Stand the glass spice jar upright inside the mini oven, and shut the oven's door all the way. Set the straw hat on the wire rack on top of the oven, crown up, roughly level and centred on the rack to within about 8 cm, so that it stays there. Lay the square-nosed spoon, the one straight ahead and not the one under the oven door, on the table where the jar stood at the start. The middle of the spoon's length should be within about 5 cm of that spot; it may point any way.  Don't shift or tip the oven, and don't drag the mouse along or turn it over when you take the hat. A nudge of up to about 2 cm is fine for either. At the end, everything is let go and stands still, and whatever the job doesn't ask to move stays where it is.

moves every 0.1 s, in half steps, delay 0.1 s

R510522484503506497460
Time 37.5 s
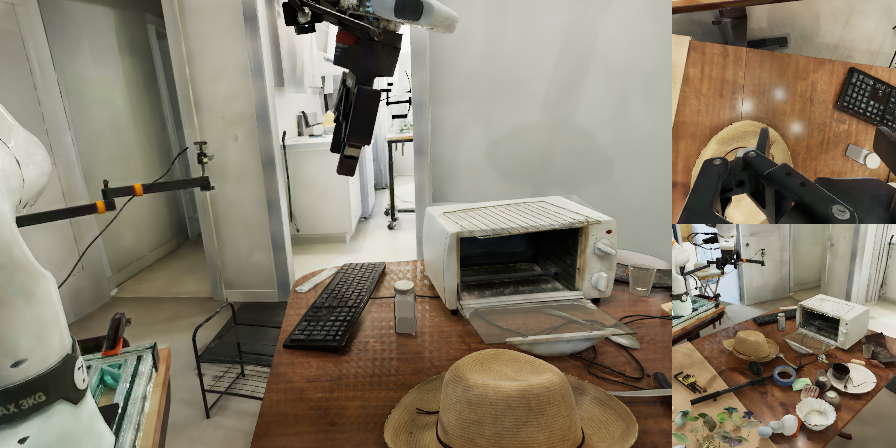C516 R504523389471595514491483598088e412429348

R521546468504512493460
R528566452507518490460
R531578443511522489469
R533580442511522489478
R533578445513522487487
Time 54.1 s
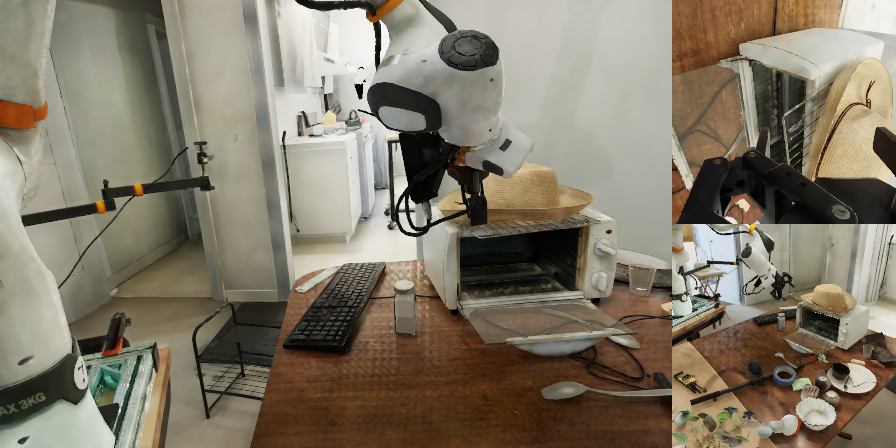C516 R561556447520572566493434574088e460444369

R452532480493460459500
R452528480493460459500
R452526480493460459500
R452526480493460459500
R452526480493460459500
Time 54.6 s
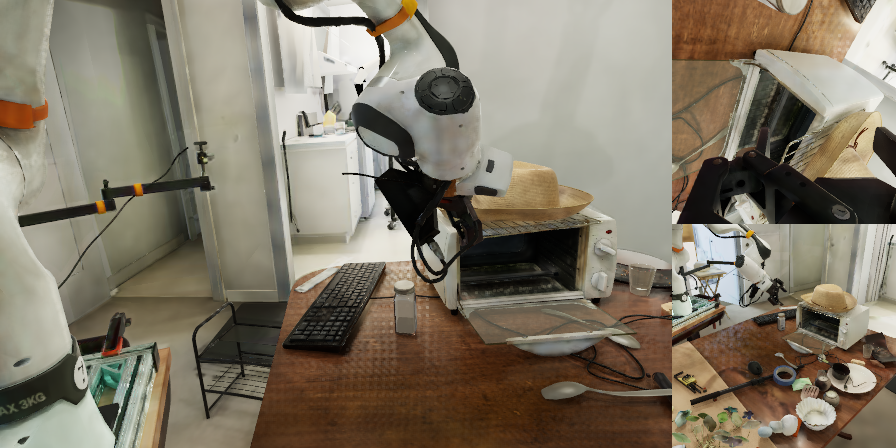C516 R553564445520569569458442570088e460444368

R451526482494458460500
R451526482494458460500
R449526483496458462500
R449524486496458462500
R449526486496458462500
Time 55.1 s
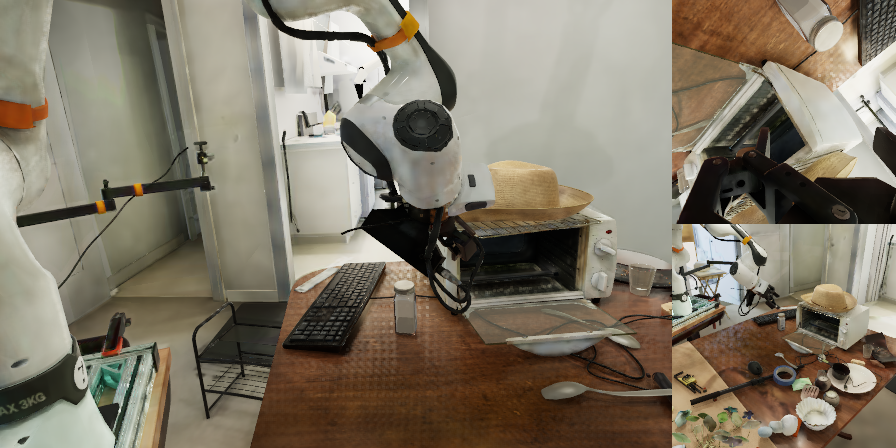C516 R545571442519567571429459557088e460444367

R449526489497456460500
R449526489497456460500
R452526489497458463500
R466518491499470473500
R472516491499472476500
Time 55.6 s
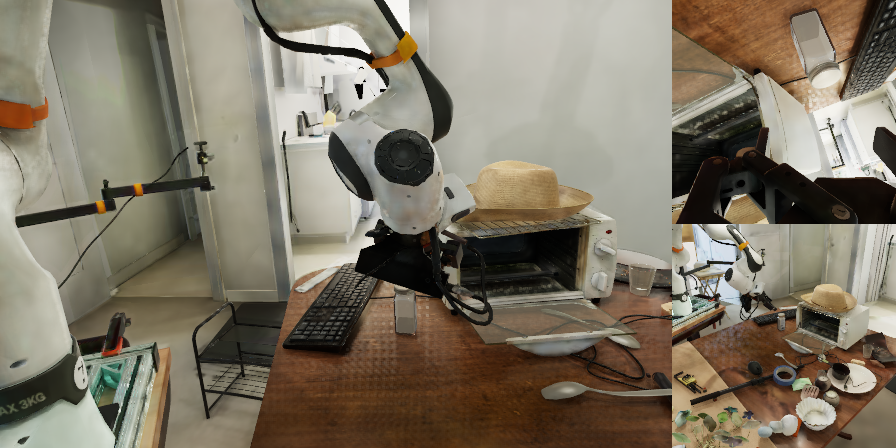C516 R537576440516566574410478539088e460444367

R476516496500476477500
R477516494500476480500
R479516496500480483500
R483514494500482486500
R484514496500484486500
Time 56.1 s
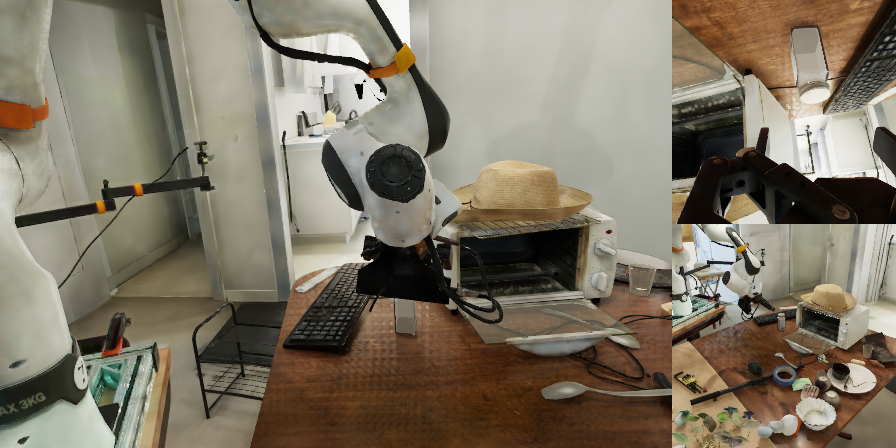C516 R532579439514565575404491525088e461444366

R486512494501484487500
R486514494501484487500
R490510496501488490500
R494508497501492493500
R497504497
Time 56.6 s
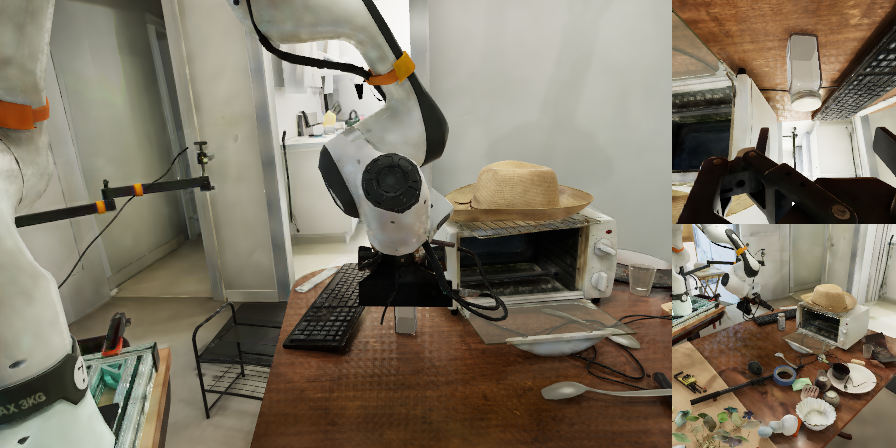C516 R530582439512565575401500516088e461444366

hold
hold
hold
hold
hold
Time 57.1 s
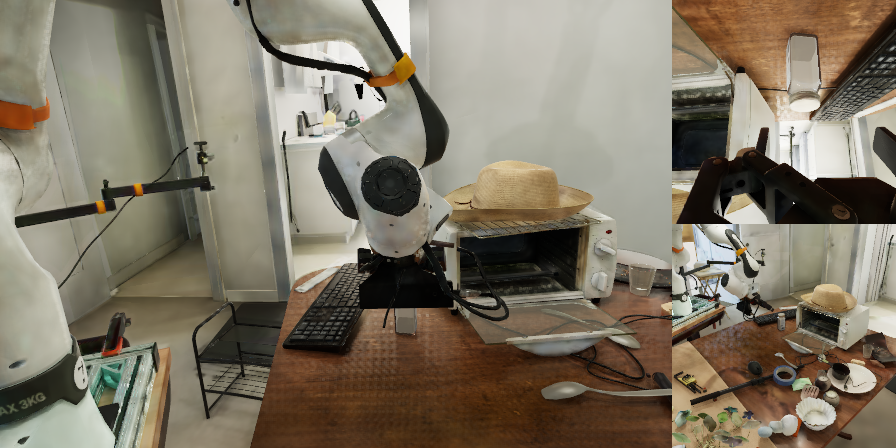C516 R530582439512564576401500515088e461444366

hold
hold
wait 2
R501522521508500500500
R504544541516500499500
R508566557523500497500
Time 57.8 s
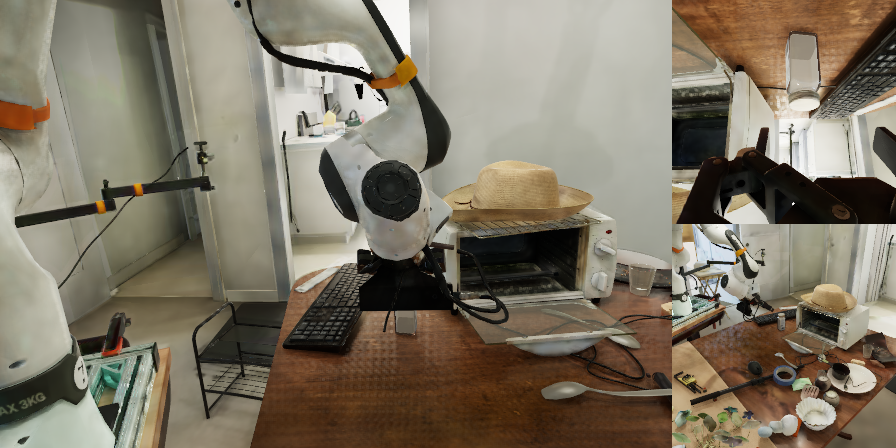C516 R529583440512561578401500515088e464447367

R515580566525500497500
R524590569527500496500
R528590568524500496500
R527570550518502496500e555578544
R527562544513500496500e530568569
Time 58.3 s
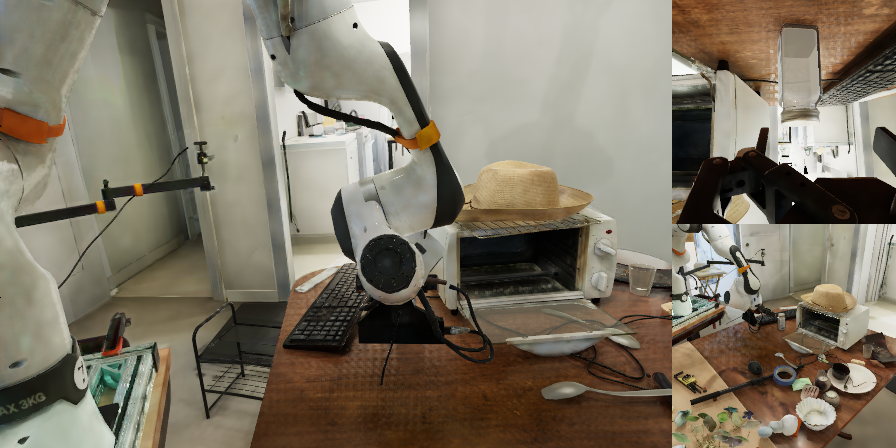C516 R529594450513549586401498516088e474457370

R521554544508498494500
R515548550507496493500
R510540547506496494500e498548575
R507538541503496494500
R506534534500496497500
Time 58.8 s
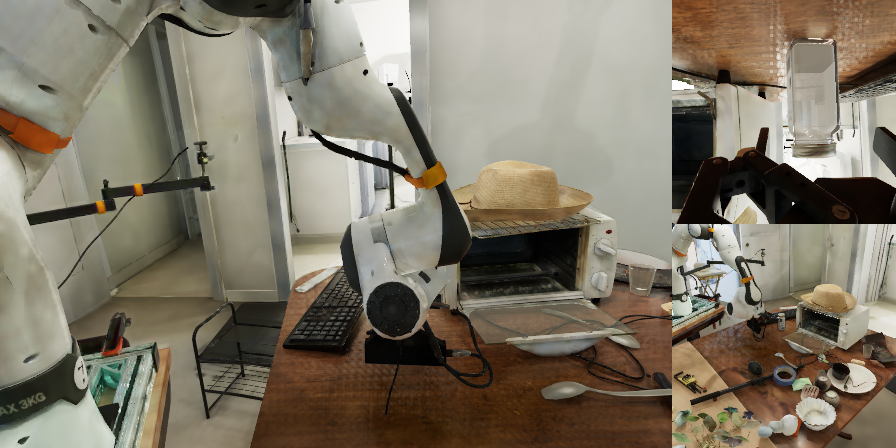C516 R531602455515541590401498517088e477466381

R508528528
R508526525e493530544
R510524524e489528548
R506524525500496497500
R501526530
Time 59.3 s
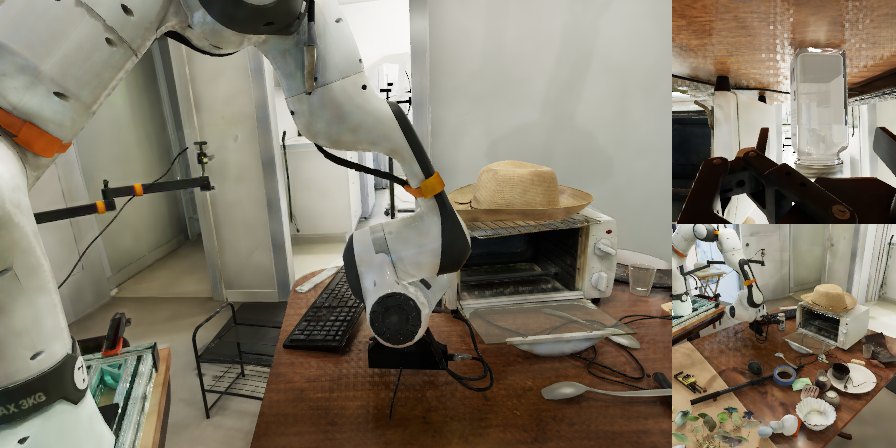C516 R533606458515540590401500517088e477470387

R501522524e490524538
R503518517e491518531
R501514513
R500510514
R500508514
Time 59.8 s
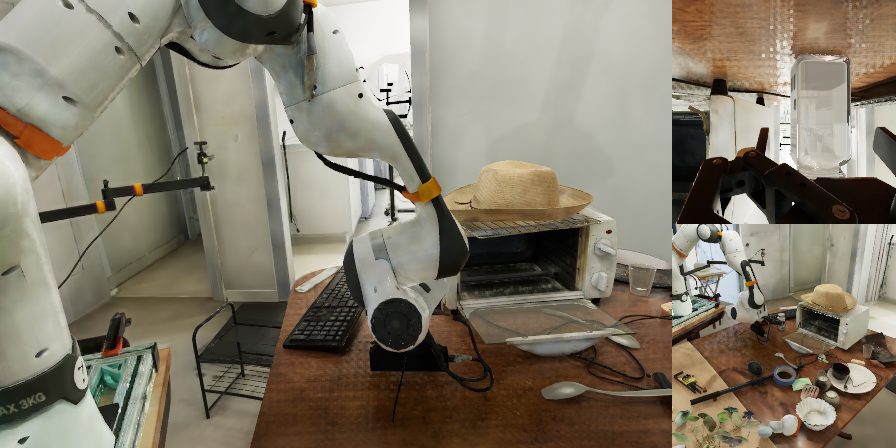C516 R533608460515539591401501515088e476473391

R500508511
R500508511
R499508507
R500506503
R501502501
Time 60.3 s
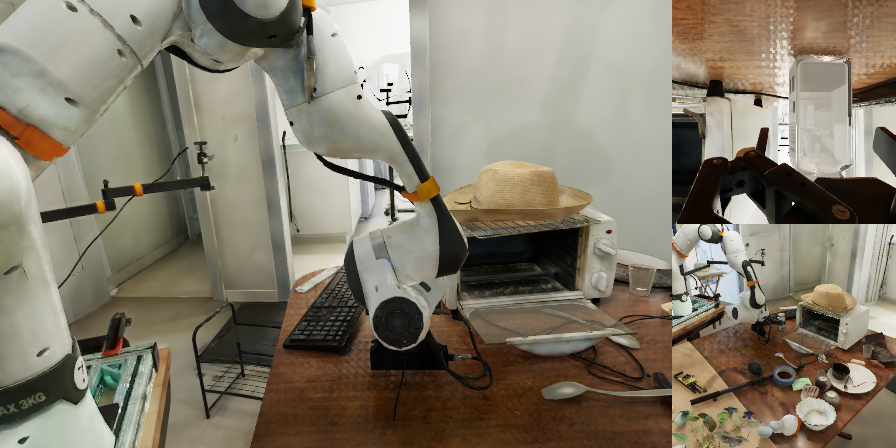C516 R532609462514540591401501515088e476474392

R501500499
hold
hold
hold
hold
R499500499499500501460
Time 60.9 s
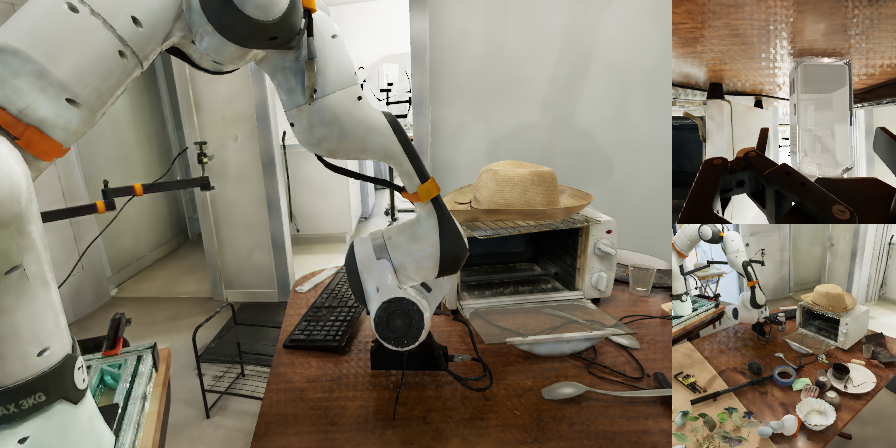C516 R533609462514540591401500515088e476474393

R499498499499500501460
R499498499499500499460
R499498499499500499460e480500525
R499498499499500499460e476502532
R497498500500500500460
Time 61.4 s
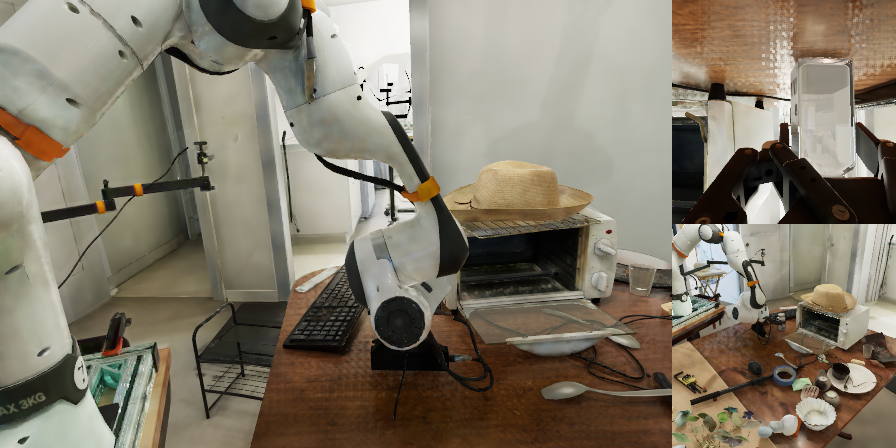C516 R533609461514541590401500515053e475474393

R492498503501500501460
R492498500504500501460
R513452493504500501460e473476513
R531408489503502500460e459448501
R561392485
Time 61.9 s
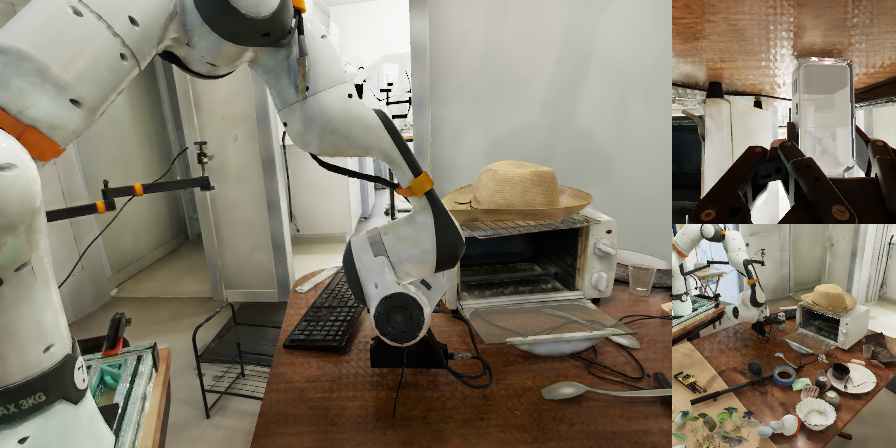C516 R533607461513541590401500515046e472473397

R575386482500504500490
R581412473500504500490
R586446465499504501490
R589476462499504501490
R592494465499504501490e528528492
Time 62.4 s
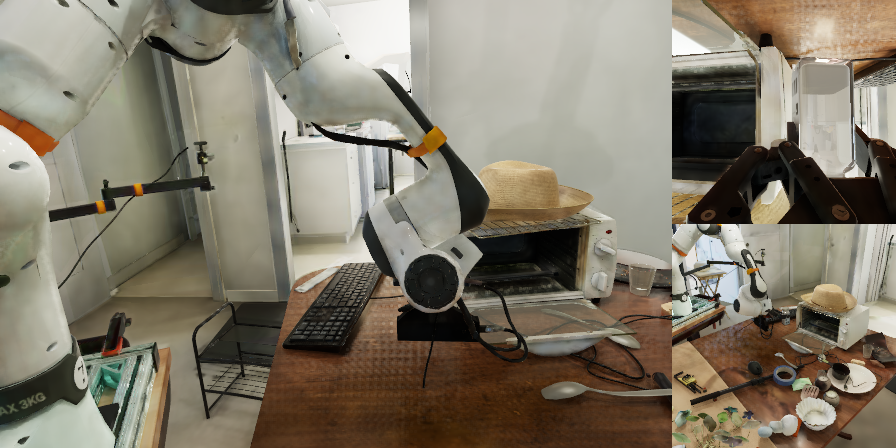C516 R549592456518540590402500520046e469468396

R598502465497504500490e534540494
R600508468497504500490
R602510472
R603510473499502501490
R605512486
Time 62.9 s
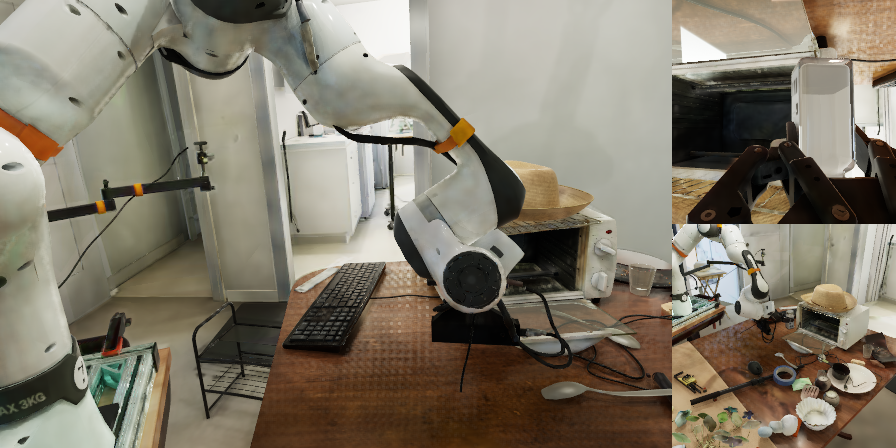C516 R566592449524541588403501526046e473473394

R600512496501500501490
R582512506
R565514523
R549514533
R541512535
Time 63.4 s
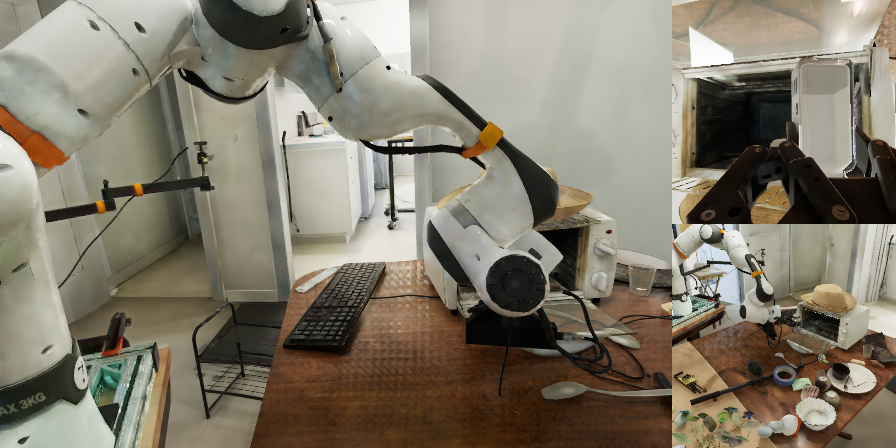C516 R577592449525540588404500527046e478480394

R537510534
R534510528
R531508523
R531508520
R530508518
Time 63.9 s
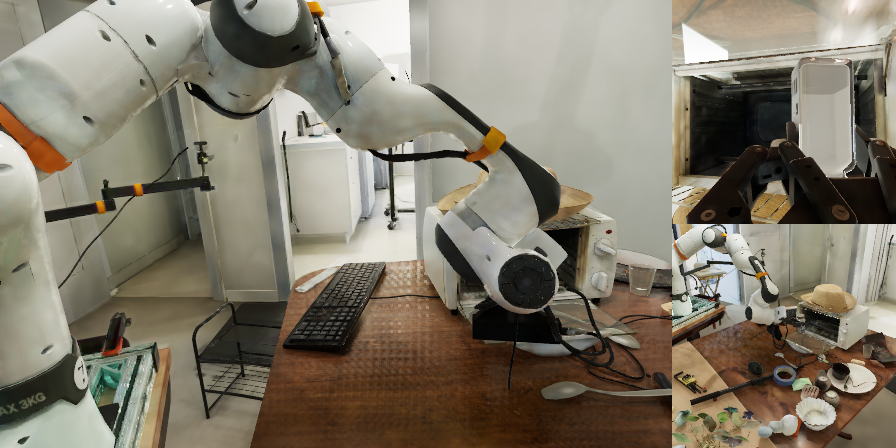C516 R580593455523539589403499525046e479485395

R530508518
R527508516
R525506511
R523506506494504500490
R523504503494504500490
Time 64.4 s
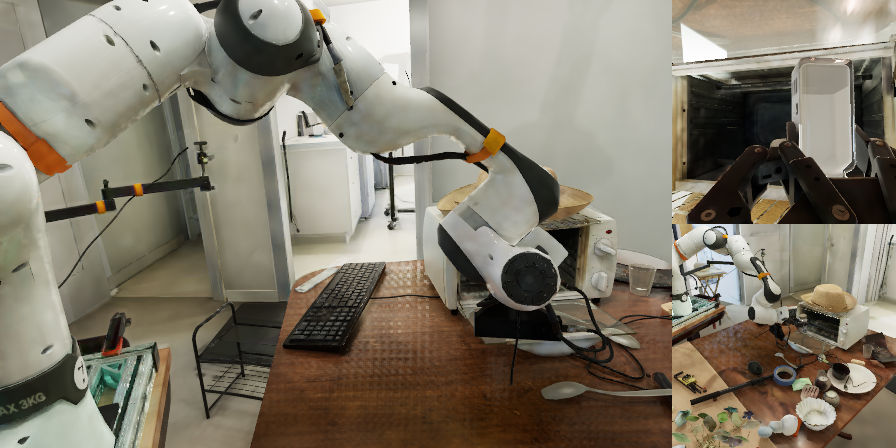C516 R582594457523539589403499525046e480487396

R520504503
R520502503
R516502501
R511502500
R506502497
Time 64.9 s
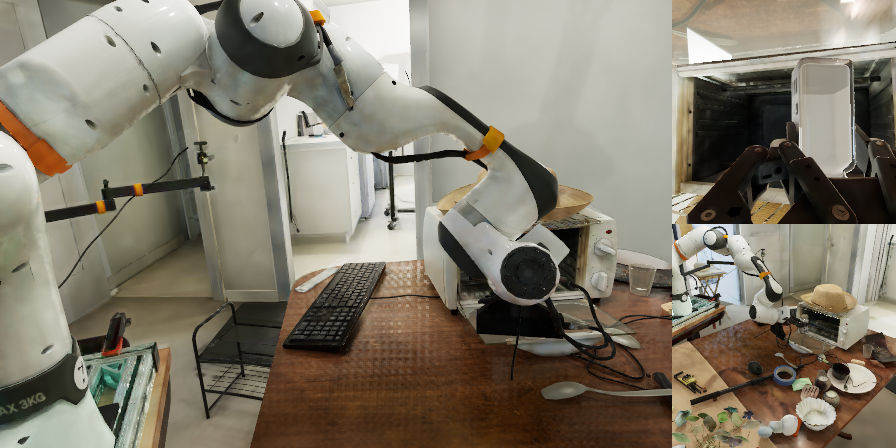C516 R584594458524541588404500527046e480487396

R504502496
R501500496
hold
hold
R497498503
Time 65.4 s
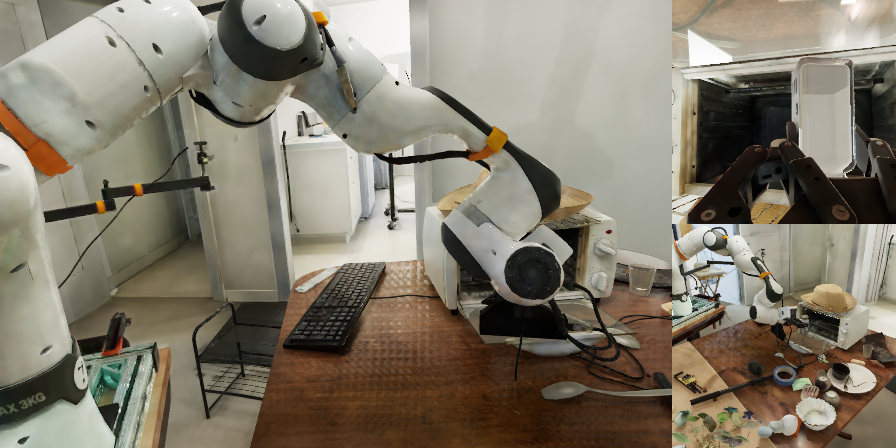C516 R585595457524541588404500527046e480488395

R497498503
hold
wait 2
R506500528
R513502558
R521504583
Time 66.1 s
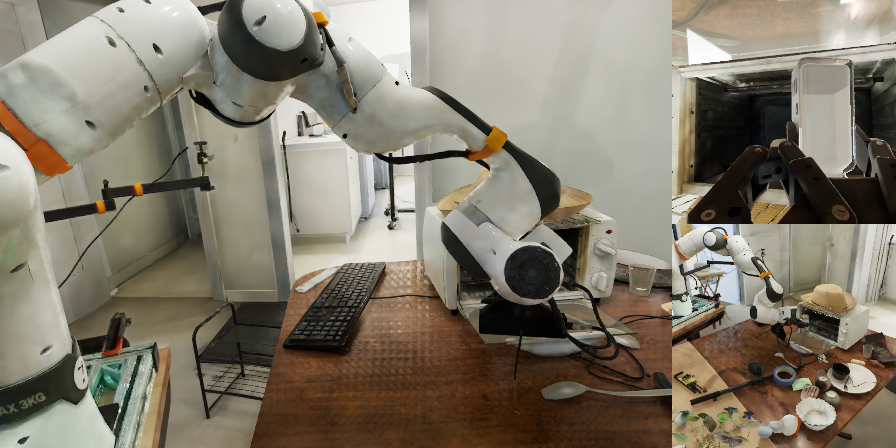C516 R585594460524540588404499526046e480489396

R524510598499502499490
R524516598
R525518588
R525518574
R523514548
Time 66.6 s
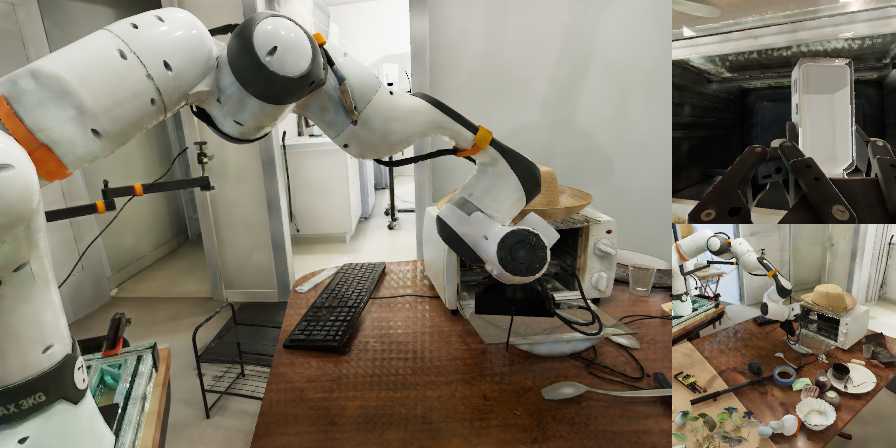C516 R587594474523541588403500526046e480495399

R523516537
R520518531
R518518530
R517518528501506499490
R514520523
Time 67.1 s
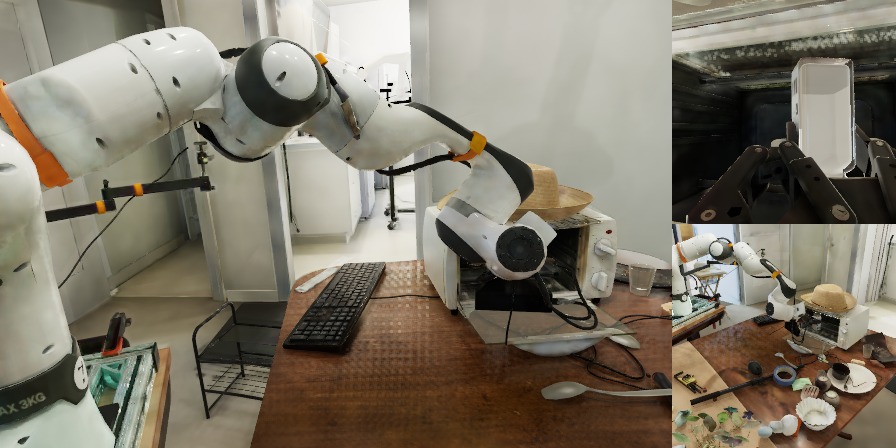C516 R589596481523542588403500526046e480501400

R511522520
R510522516
R510518513
R510516513
R511512511
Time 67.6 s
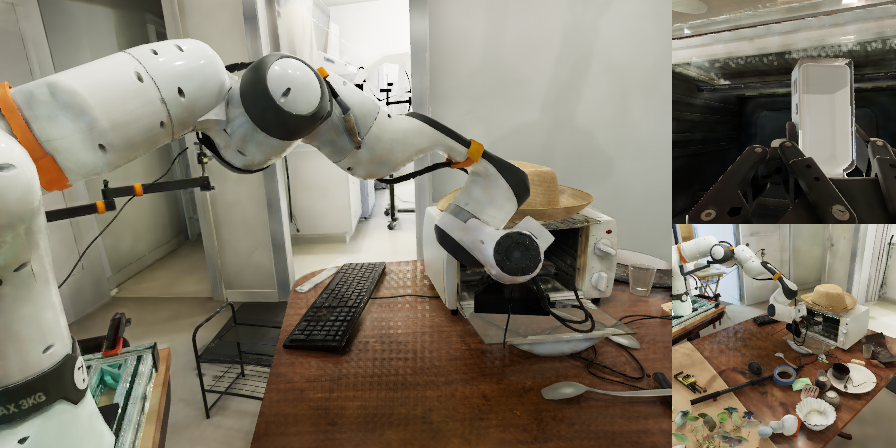C516 R590599483524542588404500526046e480505400

R510508510
R510506507
R510504504
R510504504
R510502504
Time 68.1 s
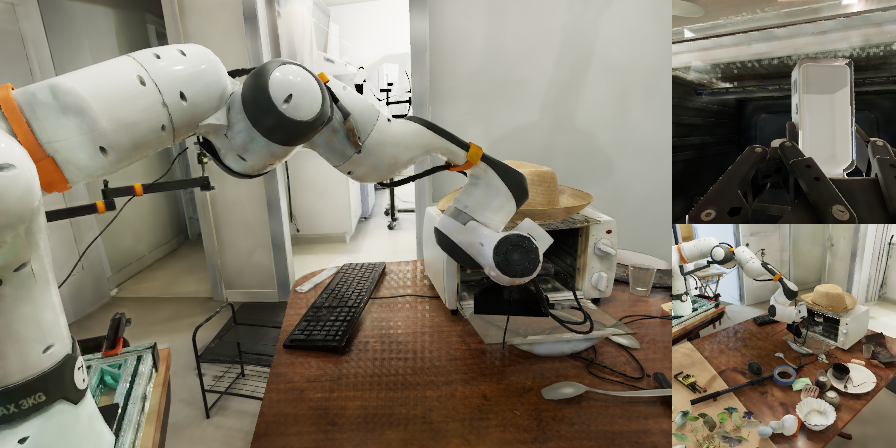C516 R590600484525542588404500527046e480507400

R508504503
R504504501
hold
R501502499500500500529
R500504497499498499529
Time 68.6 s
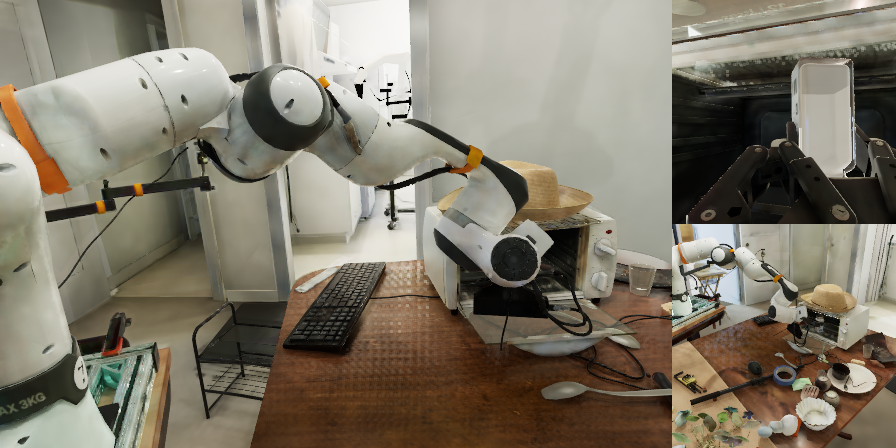C516 R591600484526540588404500529046e480508400

R500504497500498500529
R497504497500498500522
R496502499500498500513
R497500500500498500505
hold
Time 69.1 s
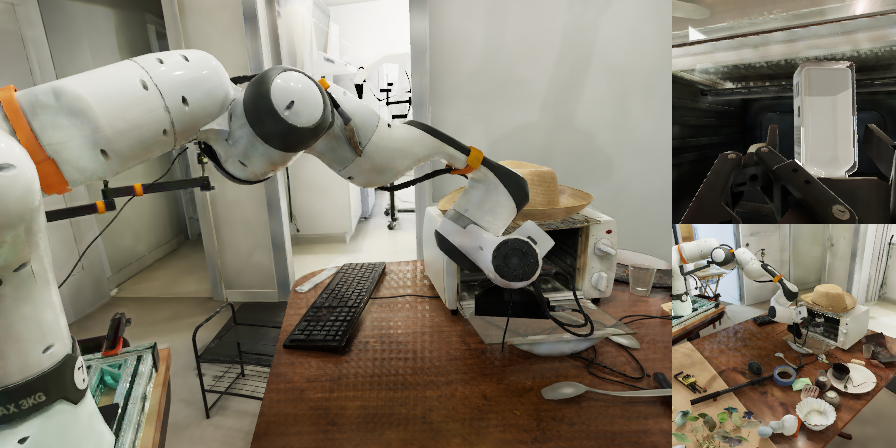C516 R592601484526541588404500529075e480509400

hold
hold
R496500501
R496500501
R496500501
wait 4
R490496470
R482490442
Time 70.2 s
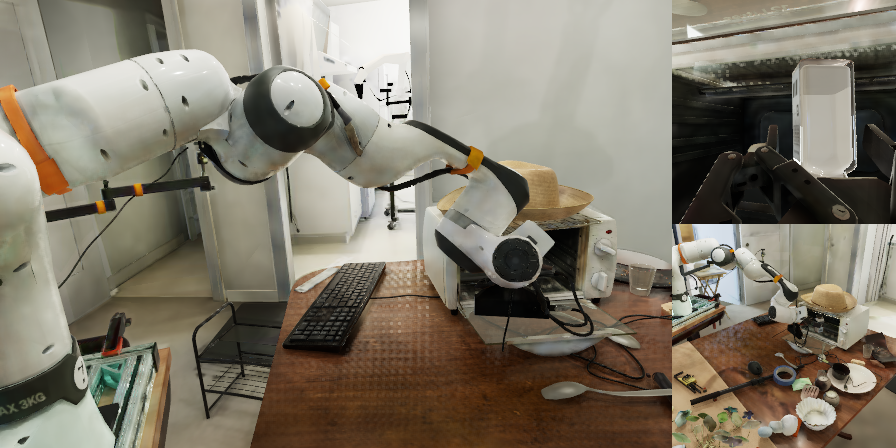C516 R591601484525540588404500528075e481508400

R475486415
R468474400
R463468395499496501460
R458466395499492501460
R456472397496484501460
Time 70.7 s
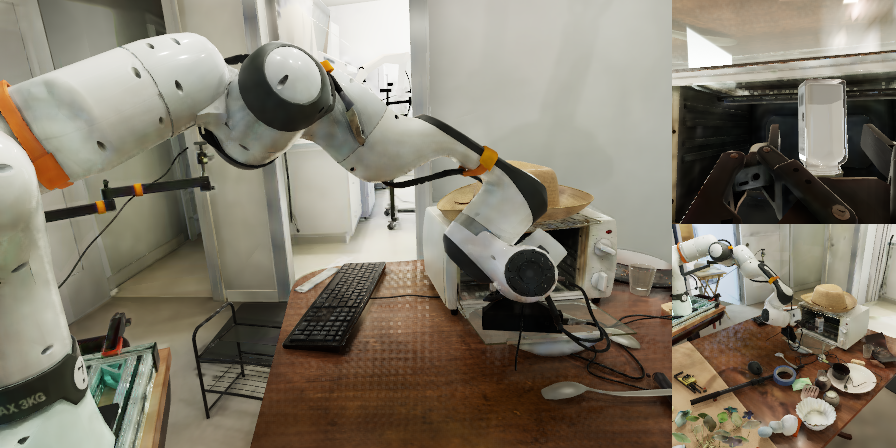C516 R590601468523541588403501525063e482502397

R456478397494480503460
R458482398494478503460
R461482398494478503460
R461484401494478500465
R461486404494478500474
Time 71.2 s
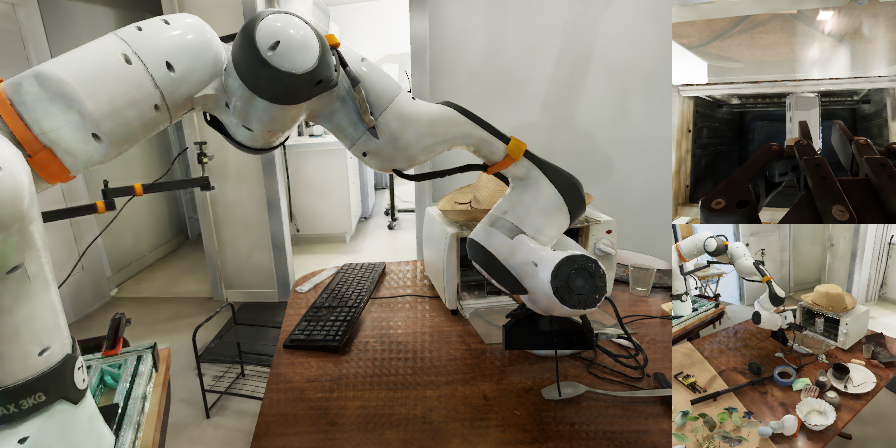C516 R586600451511546588401500513021e485496392

R458490407492480500483e511458463
R455494409492484500493e507456467
R449500415489488500500
R444504418489490500500
R436510425486494500500
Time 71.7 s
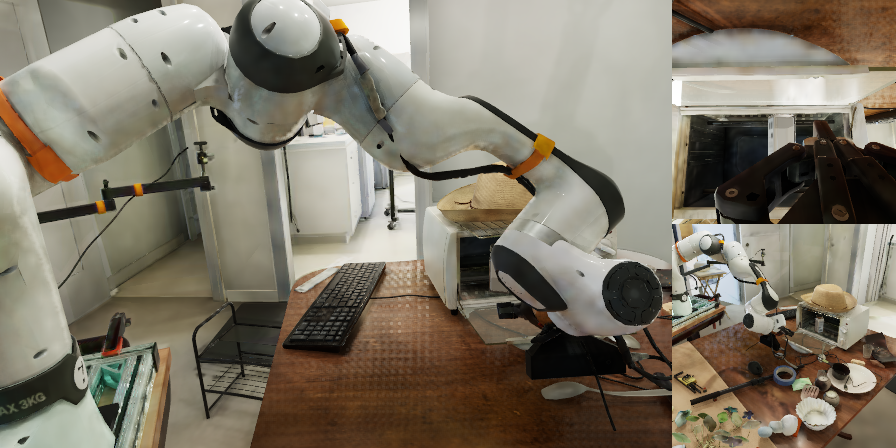C516 R581603431500553585400500500000e487493387

R431514428484496501500
R427522435483498500500
R425530439482500499500
R438542469484500499500
R453548493487502499500
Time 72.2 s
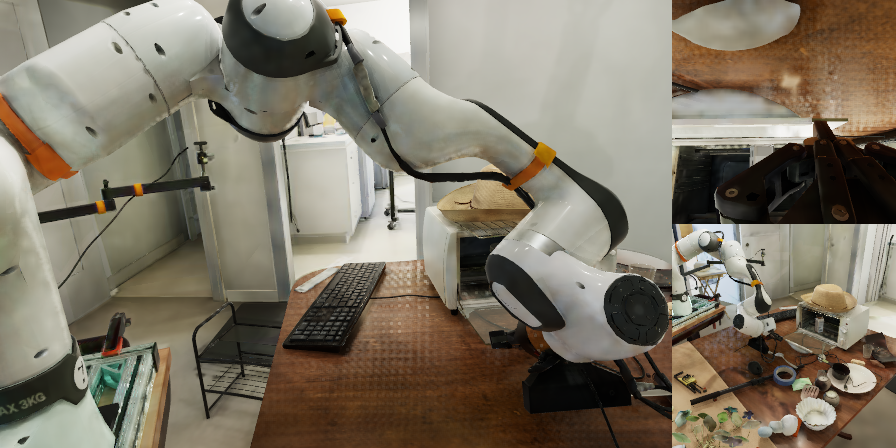C516 R573610418498560580400499498000e486491387

R467542510492502497500
R479534524494502497500
R487526533
R494520534
R500514534499504496500
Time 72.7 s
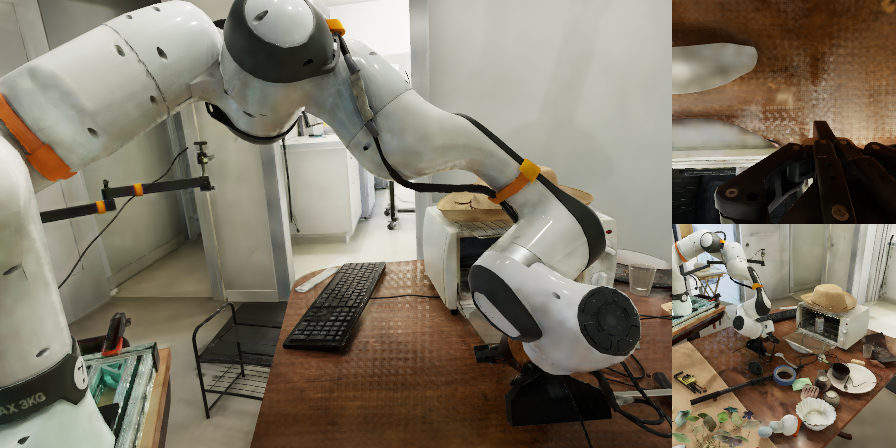C516 R567617420496564577400498497000e485492389

R504510527499504496500
R507508524499504496500e499494501
R508506523499506496500e499494501
R508504525499506496500
R507502527500506497500
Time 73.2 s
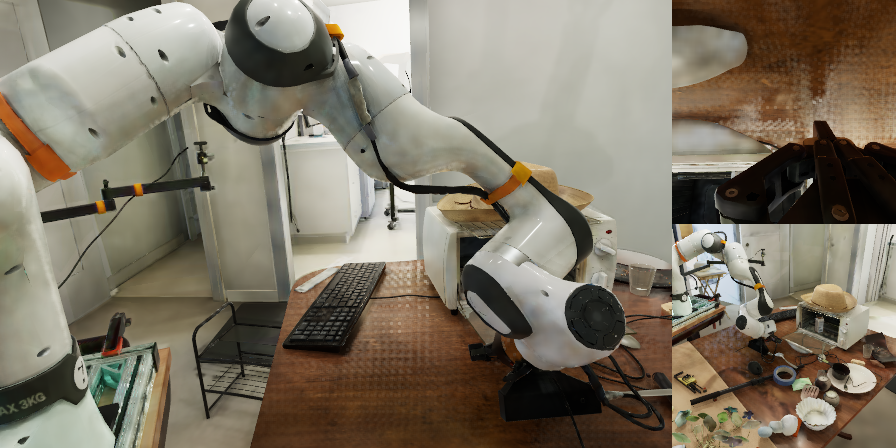C516 R566618424496564577400499496000e485492390

R507500524500506497500
R507498518500506497500
R507498513500506497500
R507498510500506497500
R507498510500506497500
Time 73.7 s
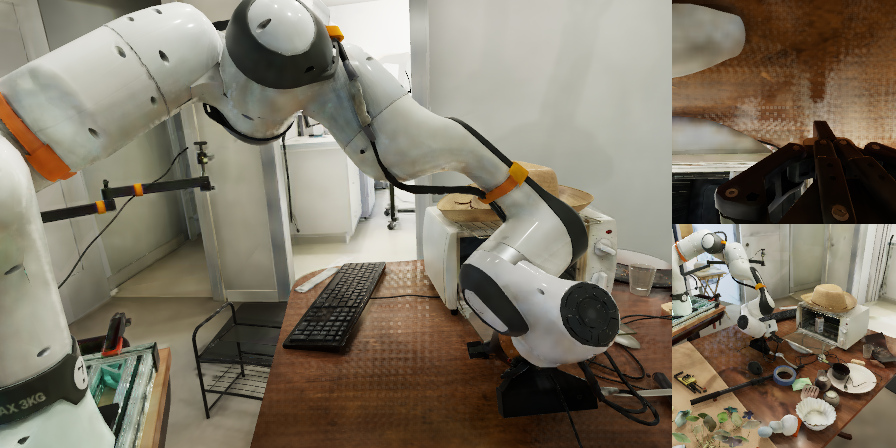C516 R566619426496564577400499496000e485493391

R507498510500506497500
R504498510
R501496507
R501494504
R500492500
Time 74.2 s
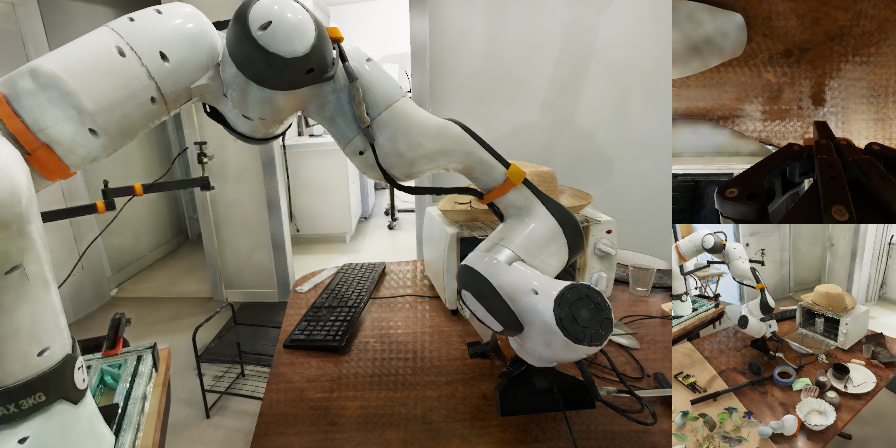C516 R567619427499564577400500498000e484493391

R500492500
R499494499
R496496499
R496496499
R496496499
R496496499
R496498499
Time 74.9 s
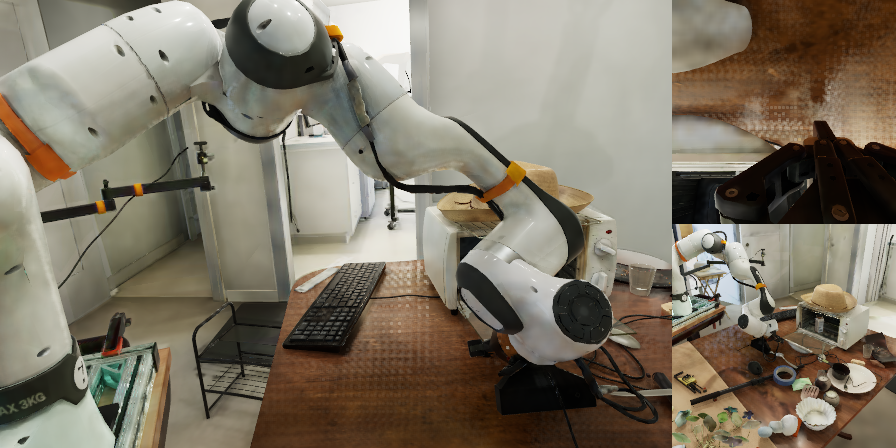C516 R568619427499564577400500499000e484492391

R496498501
hold
hold
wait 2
R499456521
R499410541504498501500
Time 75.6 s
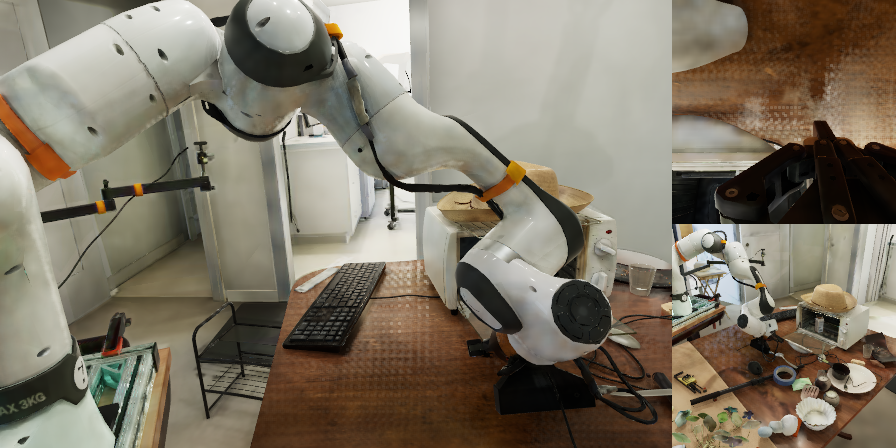C516 R568618427499564577400500499000e484491391

R497370565511498500500
R494346585518498501500
R490364592521498504500
R486394590521500507500
R486434590520500509500
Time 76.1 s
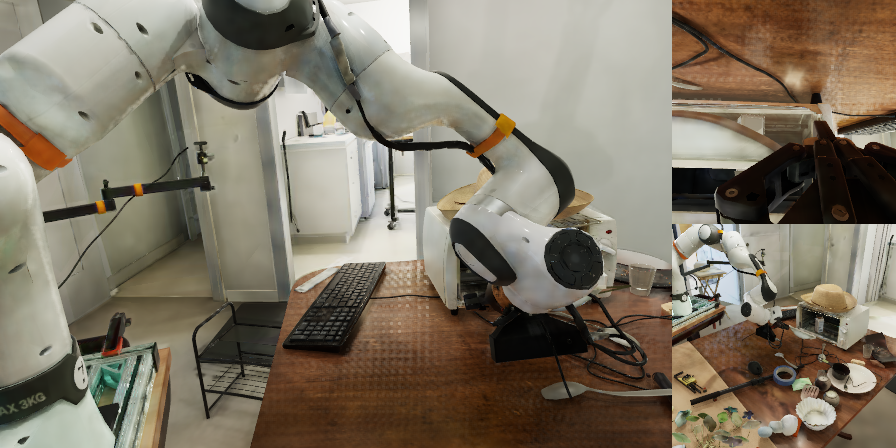C516 R569598439501557582400503499000e480481391

R487462595520500509500e497498503
R491484599518500507500e506516506
R497496596518500507500
R508500574514502506500
R517510562511502503500
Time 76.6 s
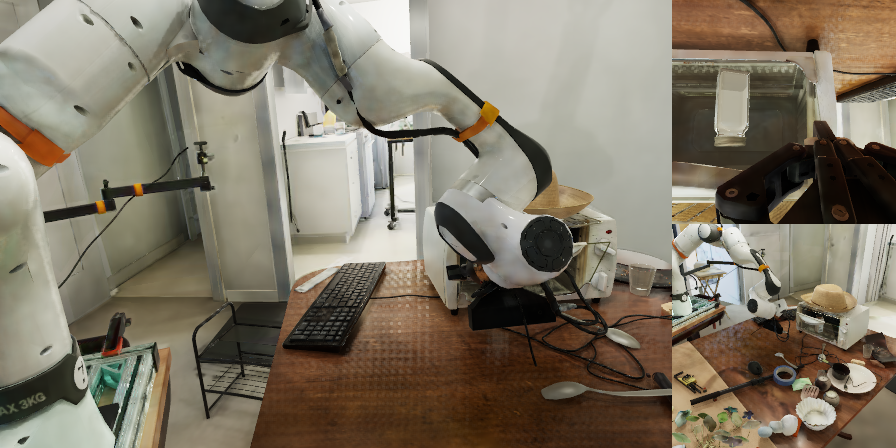C516 R564590457499547588400501498000e478478392

R523520551508502503500
R524528547506502503500
R525534542506502503500
R524536533
R524534527
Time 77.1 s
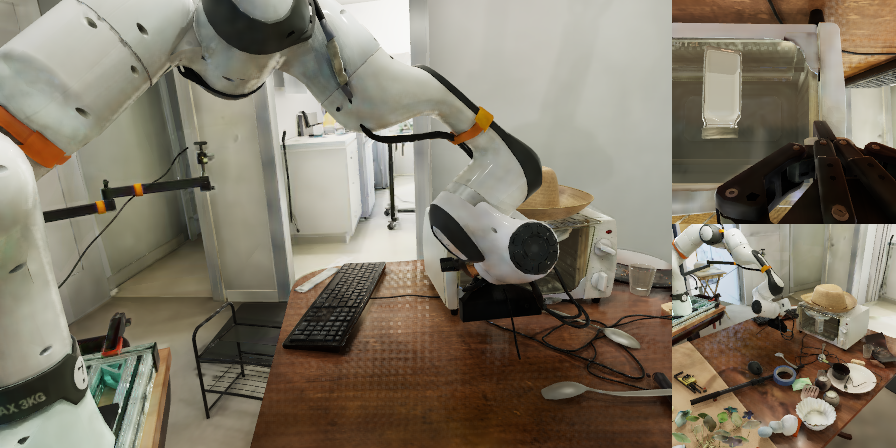C516 R564590464499542591400501498000e478480393

R525530523
R525528523
R524526524
R524526524
R523526528
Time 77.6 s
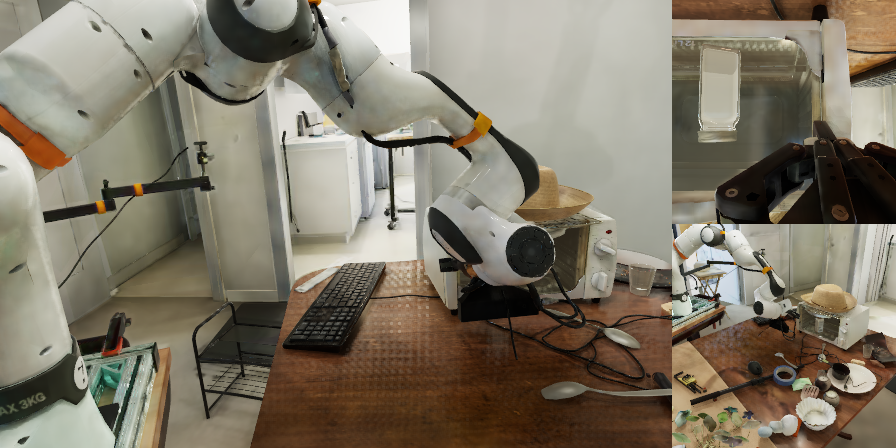C516 R564591467499542591400501498000e479481394

R523524531
R521524530
R521524530
R520524531
R520524531
R520524531
R520524531
R520524531
R520524531
R520524531
R520524531
R520524531
R520524531
R520524531
R500500500500500500500
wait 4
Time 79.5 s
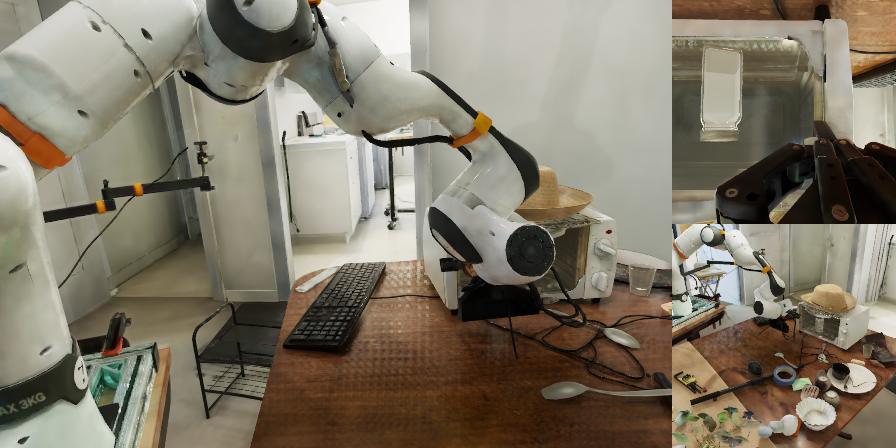C516 R565590467499542591400501498000e479482394

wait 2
R513510499
R524516499499500501500
R533522499
R535524499499500504500
R535526504
R531526511
R527524513
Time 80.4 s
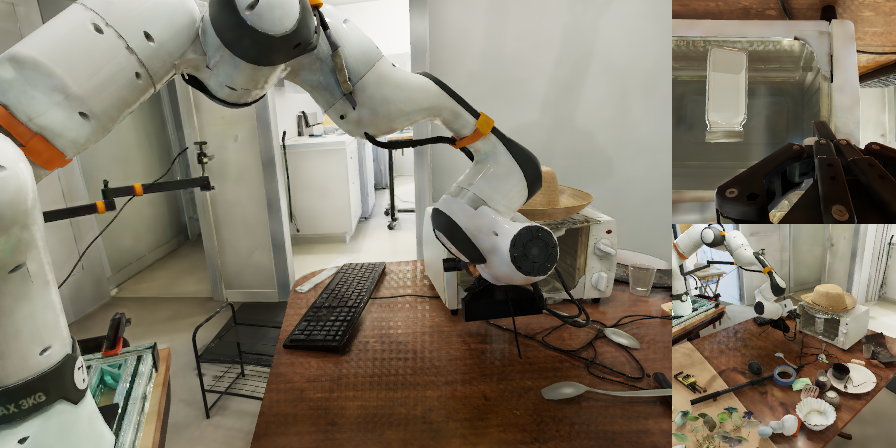C516 R566591467499542591400501499000e479483394

R523524517
R523522520
R521522521
R521522518
R518522516
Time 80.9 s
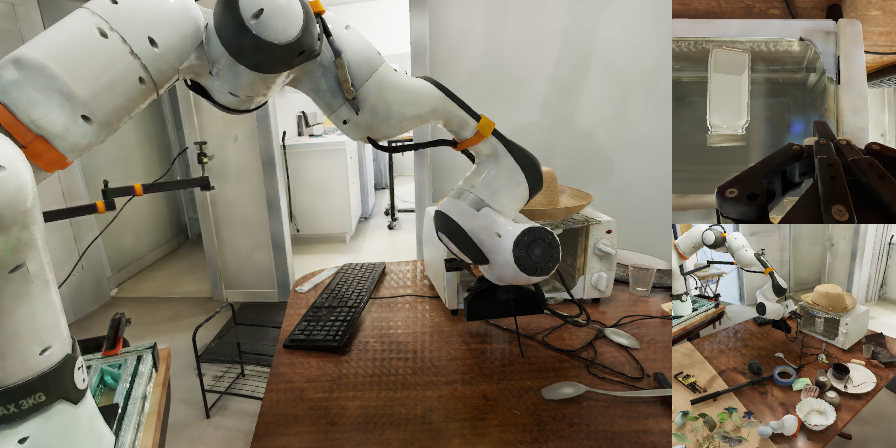C516 R567592469499542591400501498000e480485394

R518520516
R518520516
R518520516
R518520516
R518518516
R516512516
R516508516
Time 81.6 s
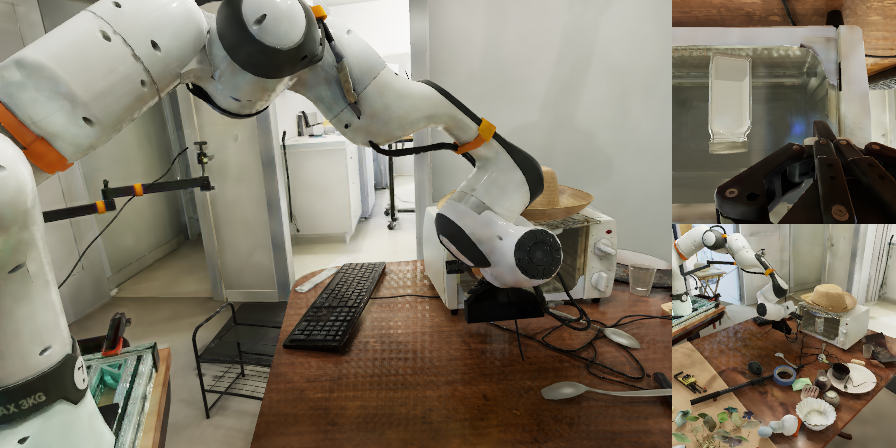C516 R568593469499542591400500499000e480486394

R513506516
R513502516
R511502514
R510500516
R508498514
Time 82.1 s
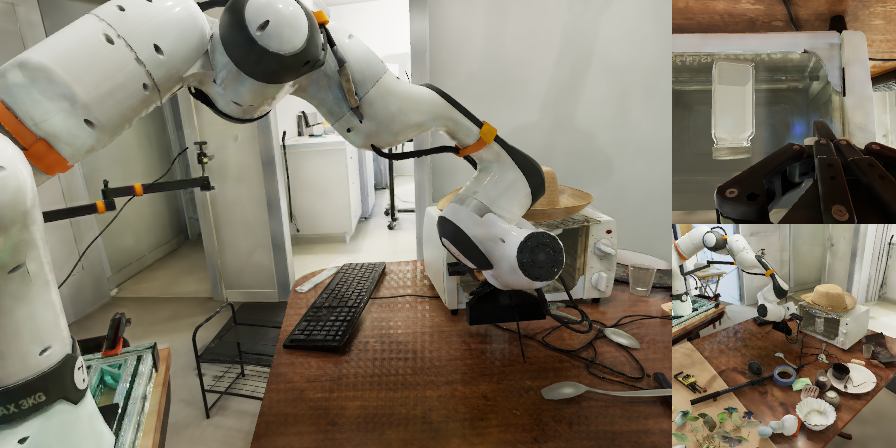C516 R569594469499543590400499499000e481488395

R507498516
R506498514
R506496514
R504496516
R503496514
